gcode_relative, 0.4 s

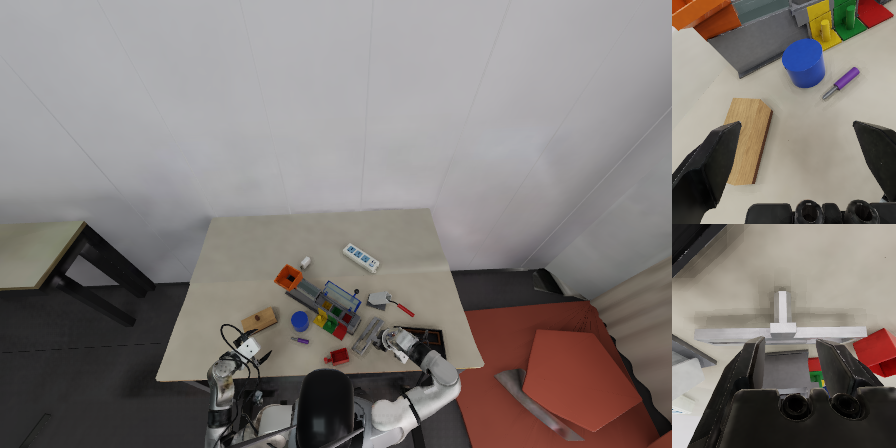R 275 -151 55, 24 35 -91, -80 60 2, 37. L 232 250 132, 69 -44 -57, -69 -64 -34, 82. Camera -47 -39 1093, 65 4 -76, 3 -100 -3

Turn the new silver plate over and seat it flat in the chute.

T1 G91 G1 X2.8 Y3.5 Z-10.1 A0.2 B0.4 C0.6 S37.0
